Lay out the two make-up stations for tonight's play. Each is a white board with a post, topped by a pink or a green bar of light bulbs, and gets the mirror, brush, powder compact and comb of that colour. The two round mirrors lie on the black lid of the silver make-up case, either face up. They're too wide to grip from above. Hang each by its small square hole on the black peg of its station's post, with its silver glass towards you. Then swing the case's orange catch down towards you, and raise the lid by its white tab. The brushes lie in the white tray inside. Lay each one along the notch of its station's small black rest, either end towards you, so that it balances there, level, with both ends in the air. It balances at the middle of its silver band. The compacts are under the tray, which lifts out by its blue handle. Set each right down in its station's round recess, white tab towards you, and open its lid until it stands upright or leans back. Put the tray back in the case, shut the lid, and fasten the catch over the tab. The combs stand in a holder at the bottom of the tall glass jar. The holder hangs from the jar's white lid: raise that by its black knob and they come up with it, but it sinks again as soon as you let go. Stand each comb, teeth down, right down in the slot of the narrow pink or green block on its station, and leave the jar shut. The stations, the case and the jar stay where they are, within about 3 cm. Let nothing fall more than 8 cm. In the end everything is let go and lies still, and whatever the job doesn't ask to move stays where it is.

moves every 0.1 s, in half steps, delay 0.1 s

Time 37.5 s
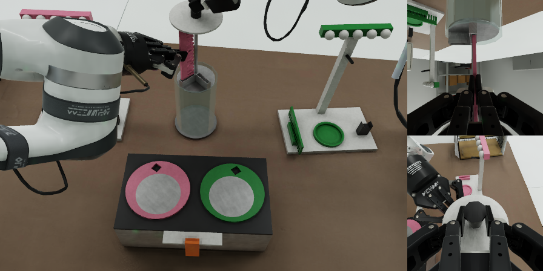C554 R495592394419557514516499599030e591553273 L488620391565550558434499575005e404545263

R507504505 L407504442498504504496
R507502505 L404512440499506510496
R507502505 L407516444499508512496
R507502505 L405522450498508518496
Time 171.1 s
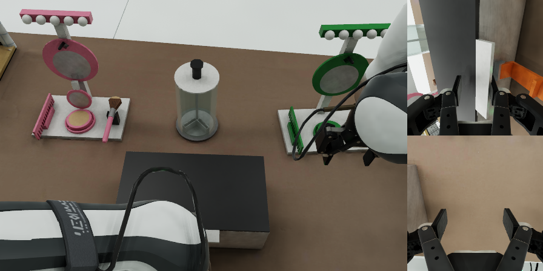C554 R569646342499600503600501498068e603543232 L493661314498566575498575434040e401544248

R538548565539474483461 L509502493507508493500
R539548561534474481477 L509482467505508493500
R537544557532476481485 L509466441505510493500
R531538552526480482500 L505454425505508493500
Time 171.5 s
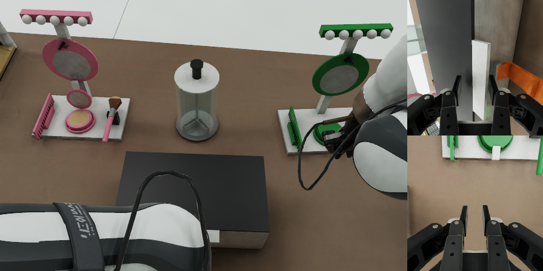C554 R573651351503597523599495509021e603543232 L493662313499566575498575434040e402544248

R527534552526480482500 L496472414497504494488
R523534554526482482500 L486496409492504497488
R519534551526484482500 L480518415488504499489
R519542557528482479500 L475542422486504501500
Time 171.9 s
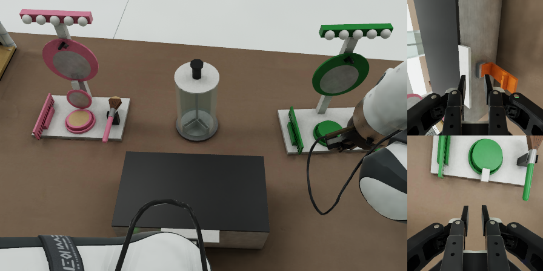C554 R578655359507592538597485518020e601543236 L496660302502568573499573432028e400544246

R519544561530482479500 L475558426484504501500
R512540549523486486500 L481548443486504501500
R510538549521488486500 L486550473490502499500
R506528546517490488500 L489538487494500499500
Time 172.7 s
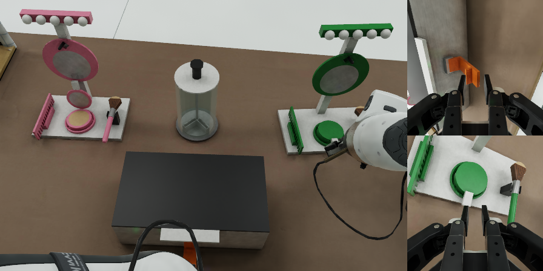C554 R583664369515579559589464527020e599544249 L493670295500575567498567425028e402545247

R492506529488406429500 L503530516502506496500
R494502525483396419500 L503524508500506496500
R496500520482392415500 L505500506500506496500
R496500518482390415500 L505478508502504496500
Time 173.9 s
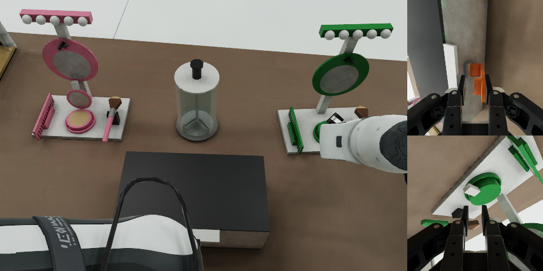C554 R582664372514579560423471556020e599545252 L495663303501575566499566425029e399544246

R502512496496418432500 L485452533
R503514492504448455500 L486464523
R506522471517470468500 L486470523
R505526461524480472500 L487478511
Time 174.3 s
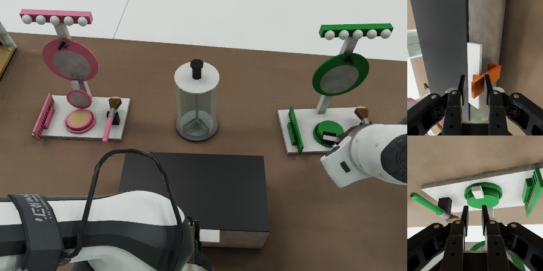C554 R582666370514576563402502520020e599545252 L495658308502575567499567425029e396544246

R504528451530484473500 L487480507
R497530468526490480500 L487480507
R495528486523492486500 L487480507
R495520508517496492480 L487480507
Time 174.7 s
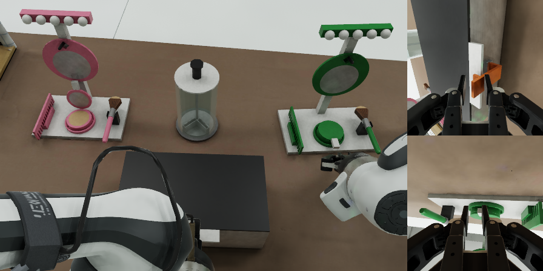C554 R583673363517568571402511513020e598545252 L495657308501575566499566425029e396544246

R496520524512496497480 L487480507
R495522533508498497480 L486454497
R493522539508498499500 L483428487
R490520543508498499500 L482414477
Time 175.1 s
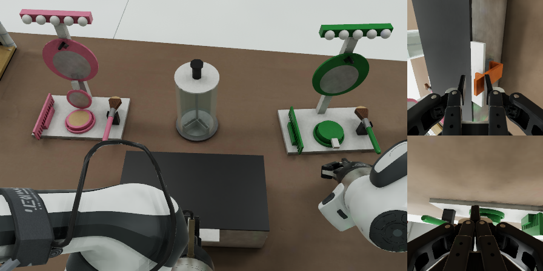C554 R584676362519566573402513513001e597545253 L495655308502575566498566425029e393545244

R486514547508496499500 L466406483
R484512548508496499500 L457414488
R484508548508496501500 L451430492
R486504543508496501500 L459460490
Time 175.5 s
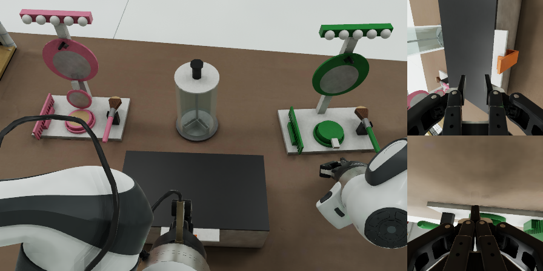C554 R584679364519566573402514514001e597546257 L491640309502574567498567426029e383546239

R486502541508496501500 L463474487
R487502539508496499500 L469484485
R487500537508496499500 L473488486
R489500535508496499500 L475490486
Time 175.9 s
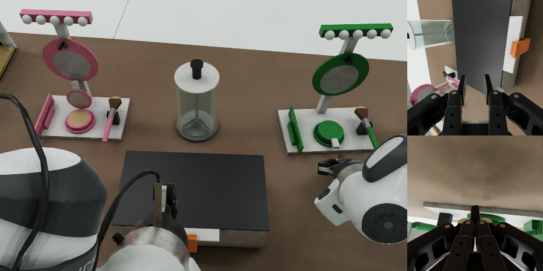C554 R584679366519566573402513513001e597547259 L486633311502574568499568426029e374549236

R489500535508496499500 L479492486
R489500533508496499500 L480496484
R489500533508496499500 L482498483
R489500533508496499500 L484500481
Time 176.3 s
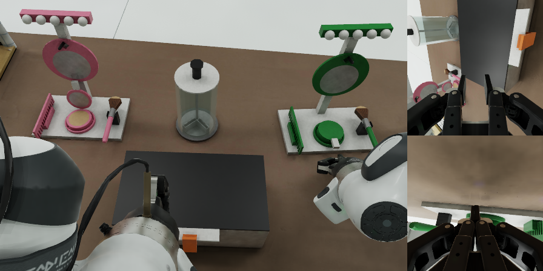C554 R583680367519566573402513513001e597547260 L483629312502574567499567426029e370550235

R489500533508496499500 L484500483
R491500533508496499500 L486500481
R491500533508496499500 L490504481
R491500531508496499500 L492508481
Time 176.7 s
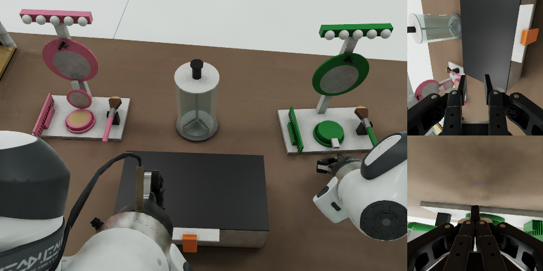C554 R583680367519566573402513513001e596547260 L482627313502574567499567426029e368551234

R491500531508496499500 L496512480
R491500529508498499500 L496516480
R491500529508498499500 L496516480
R490500525506498501500 L498516480
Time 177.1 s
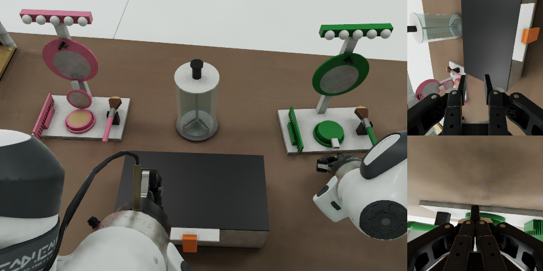C554 R583679369519565574402514513001e596547261 L481627312502574567499567426029e368551234

R489502517 L498512482
R493502509 L499506488
L497502494
hold
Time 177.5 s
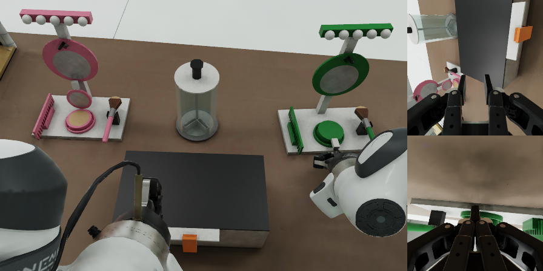C554 R582680372518563575402513513001e596548263 L481629310502574567497567426029e367551235

R502496496
R504496498
R504496496
R504496496
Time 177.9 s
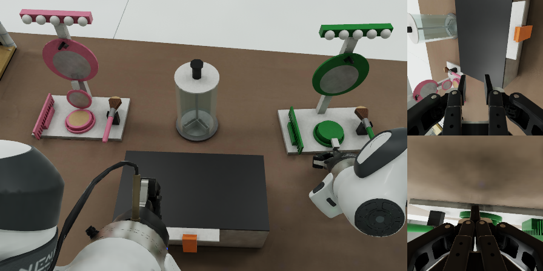C554 R582680372518563575402513513001e596548264 L481628310502574567497567426029e366551235

R504496496
R504496496
R504496496
R504496496
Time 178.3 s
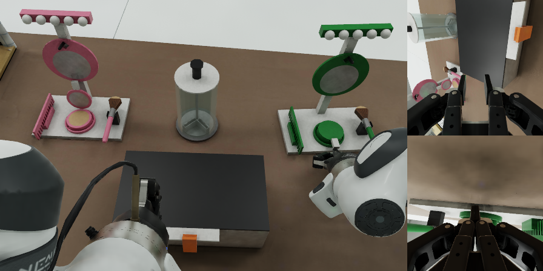C554 R582680372518563575402513513001e596548263 L481628310502574567498567426029e366551235

R504486500
R502476502
R502468504
R503460506
R503454508
R503448510
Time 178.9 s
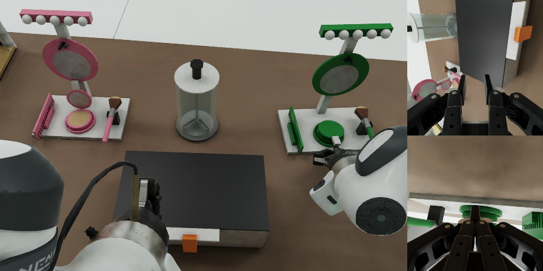C554 R581677373517562577402512513001e596548262 L481628310502574567498567426029e366551235

R504440520
R504434528
R503434538
R502438544
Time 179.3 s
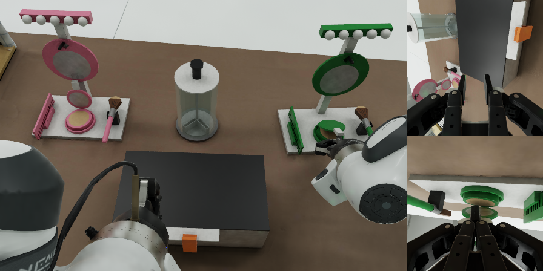C554 R581670376518562577402512513001e597546258 L481628310502574567498567426029e366551235

R501448552
R499458558
R500470566494498501500
R498482570494498501500
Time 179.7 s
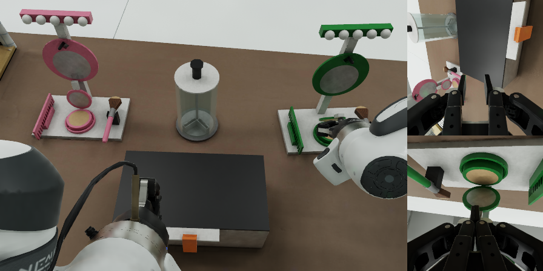C554 R581661383518561577402513513001e597546258 L481628310502574567498567426029e366551235

R496500573492498501500
R494514571492498501500
R495522555490498501500
R495524539490498503500
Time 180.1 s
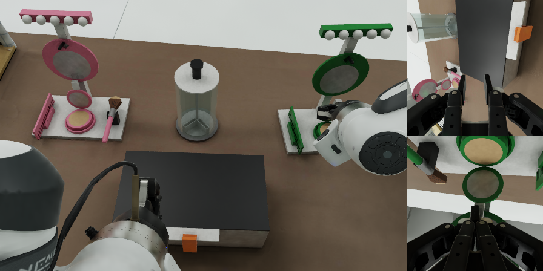C554 R582657391519560578402514513001e598547261 L481628310502574567498567426029e366551235

R496520524490498503500
R497516516492498503500
R497512512494500503500
R497510510494500501500
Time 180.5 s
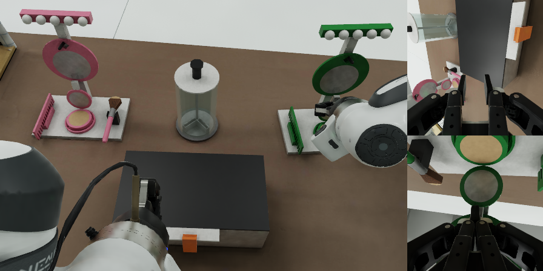C554 R581659393518561577402513513001e597548264 L481628310502574567498567426029e366551235

R492478477494498501540
R485444443496498500540
R489400425498498500540
R498364412502500498527
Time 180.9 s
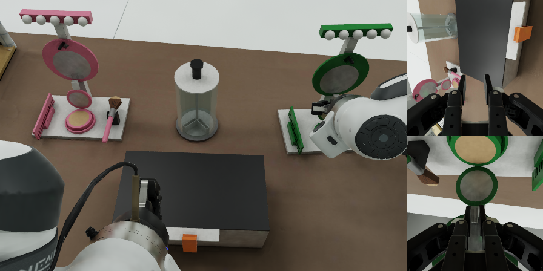C554 R579657393517564575401512512020e598548262 L481628310502574567498567426029e366551235

R505384419504500496514
R510424429
R511470443
R510498457
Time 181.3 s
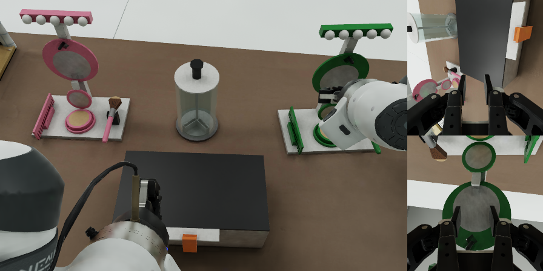C554 R578641387516563576401512511041e599544248 L481628310502574567498567426029e366551235

R507506469
R508504473
R506498477
R507492483
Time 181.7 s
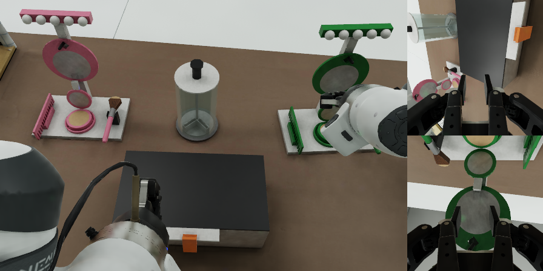C554 R579642384517564575401513511041e599543246 L481628310502574567498567426029e366551235

R505490490
R503490494
R500496498
hold
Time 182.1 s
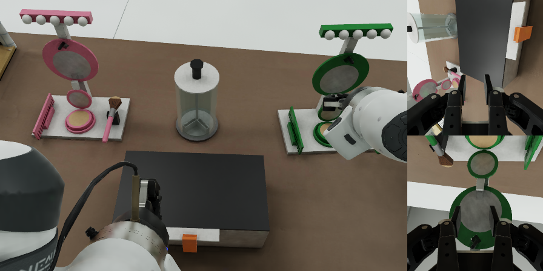C554 R580641382518563576402513512041e599543244 L481628310502574567498567426029e366551235

R498502504
R498504504
R500504504
R500504504
R498504504
R498504504
R498504504
R498504504
R498504504
R498504504
R498504504
R498504504
R498502504
R498502504
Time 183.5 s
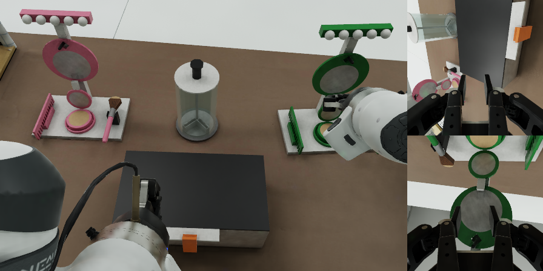C554 R580641381518563575402514512041e599543243 L481629310502574567498567426029e367551235

R498500504
R498498504
R498496504
R498496504
